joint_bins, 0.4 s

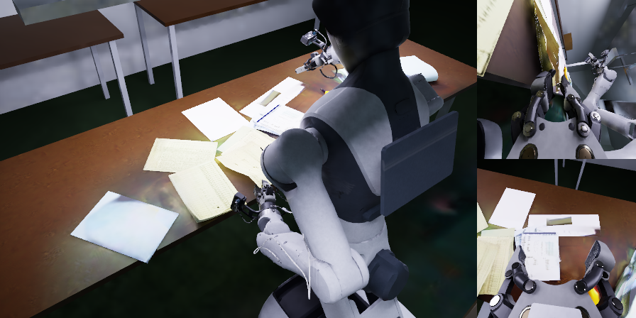R joints -54 -60 97 -103 -50 -12 78, 563 -335 242, 78 23 -58, 28 -96 1, 121. L joints 137 -85 -85 -114 17 -34 -14, 236 119 59, 86 -50 -6, -6 -24 97, 9. Camera -458 706 1016, 61 -42 -68, -57 -82 0

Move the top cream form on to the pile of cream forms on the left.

128 128 128 128 128 128 128 255 116 145 108 88 86 167 107 0
